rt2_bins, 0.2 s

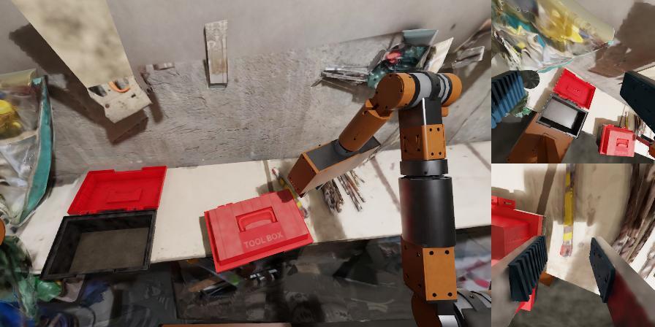R 525 -239 95, 8 15 -99, 47 -88 -9, 39. L 466 363 399, 60 2 -80, 49 -80 35, 88. Camera 253 -85 566, 59 -1 -81, -1 -100 0

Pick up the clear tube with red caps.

0 127 128 122 127 135 129 156 128 128 128 128 128 128 0
